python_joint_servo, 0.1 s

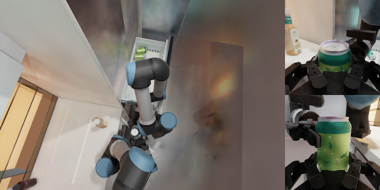R joints -202 -53 150 -104 -65 182, 84 -26 803, -68 73 -10, 73 68 1, 63. L joints -332 -67 147 -90 -54 -175, 80 -23 850, 98 -15 -15, -15 -99 1, 63. Camera -15 -25 2083, 24 -17 -96, -58 -81 0
right.servo_j([-3.520, -0.919, 2.619, -1.813, -1.132, 3.184])
right.gripper.move(0.063)
left.servo_j([-5.803, -1.171, 2.567, -1.573, -0.944, -3.048])
left.gripper.move(0.063)

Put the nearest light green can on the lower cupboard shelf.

right.gripper.move(0.029)
left.gripper.move(0.023)
